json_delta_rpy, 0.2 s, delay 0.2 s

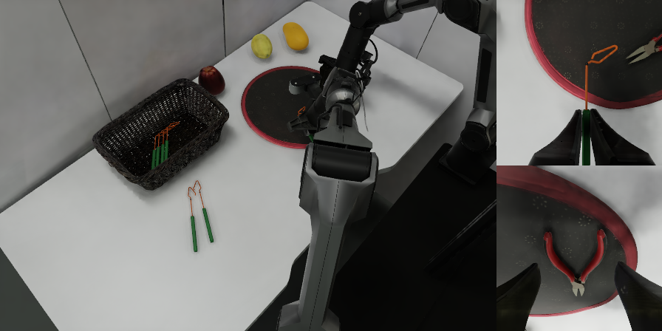R 351 -257 40, -5 35 -93, -99 -11 1, 73. L 300 -76 92, 31 -12 -94, -38 -92 -1, 7. Camera -14 451 839, 38 -39 -84, -71 -71 1

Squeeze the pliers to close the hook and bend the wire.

{"right": {"position": {"x": -0.1, "y": 0.3, "z": -8.9}, "rotation": {"roll": -0.1, "pitch": 0.1, "yaw": 0.1}, "grip": 0.18}, "left": {"position": {"x": 21.7, "y": 19.0, "z": 8.0}, "rotation": {"roll": -0.4, "pitch": -0.5, "yaw": -1.5}, "grip": 0.00}}
